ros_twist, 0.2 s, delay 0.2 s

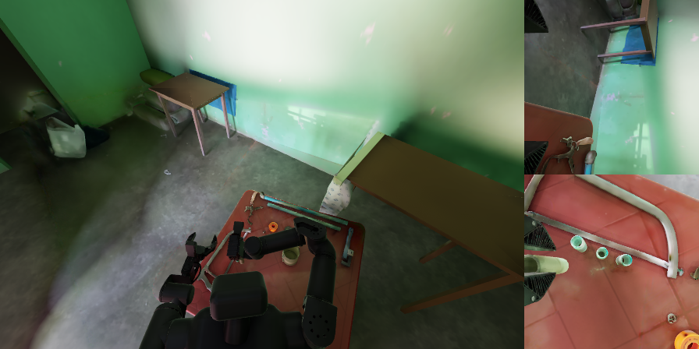R 354 21 171, 19 -2 -98, -10 -99 0, 25. L 478 217 195, 95 -16 -27, -16 -99 1, 108. Camera -46 -55 1262, 66 -4 -75, -4 -100 2

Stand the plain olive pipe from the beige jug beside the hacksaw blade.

right_twist: {linear: {x: -0.005, y: 0.061, z: -0.072}, angular: {x: 0.00, y: 0.16, z: -0.15}}
right_gripper: {position: 0.000}
left_twist: {linear: {x: 0.000, y: 0.000, z: 0.000}, angular: {x: 0.00, y: 0.00, z: 0.00}}
left_gripper: {position: 0.108}
